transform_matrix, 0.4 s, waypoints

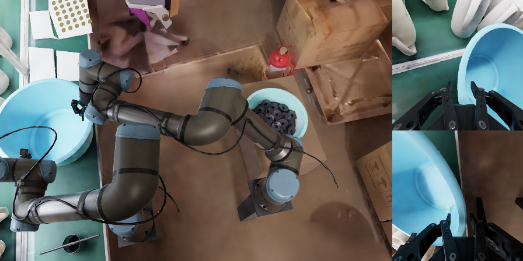R 442 403 889, -28 31 -91, -14 -95 -28, 52. L 280 654 889, 34 17 -92, 91 -29 29, 53. Camera -154 67 2011, 37 -8 -92, -20 -98 0
right matrix: 0.951 -0.136 -0.277 0.442 -0.046 -0.951 0.307 0.403 -0.305 -0.279 -0.910 0.889; gripper: 0.052
left matrix: 0.220 0.913 0.345 0.280 0.942 -0.291 0.170 0.654 0.255 0.287 -0.923 0.889; gripper: 0.053

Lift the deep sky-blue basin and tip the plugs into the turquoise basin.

right matrix: 0.953 -0.134 -0.270 0.463 -0.045 -0.950 0.310 0.378 -0.298 -0.284 -0.911 0.962; gripper: 0.087
left matrix: 0.221 0.914 0.340 0.254 0.941 -0.292 0.172 0.641 0.256 0.282 -0.925 0.962; gripper: 0.087
